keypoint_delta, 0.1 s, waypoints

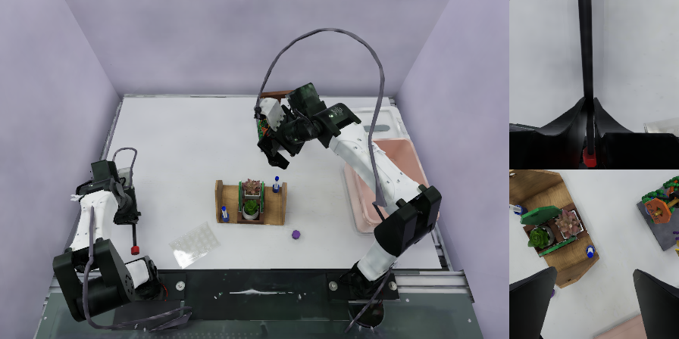R 68 710 495, -54 78 33, 47 -5 88, 87. L -372 890 360, -10 96 27, 96 2 27, 9. Camera 948, 0 86 52, 100 0 0

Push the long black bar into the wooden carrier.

R526497526492481588568479536 L496496553524495507541496529
